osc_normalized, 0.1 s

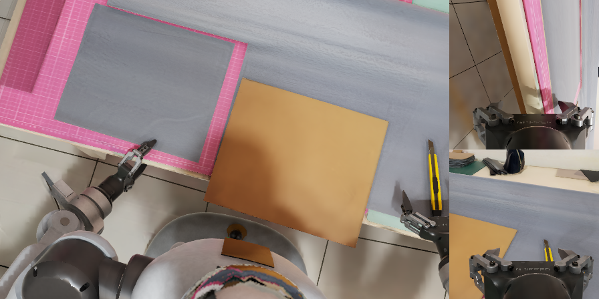R 297 -344 134, 78 21 -59, 26 -96 0, 102. L 258 257 -36, 78 -36 -51, 46 -21 86, 98. Camera 99 36 1211, 16 4 -99, 24 -97 0

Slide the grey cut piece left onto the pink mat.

[0.000, 0.000, 0.000, 0.000, 0.000, 0.000, -1.00, -0.002, 0.041, -0.006, 0.000, 0.000, 0.000, -0.89]
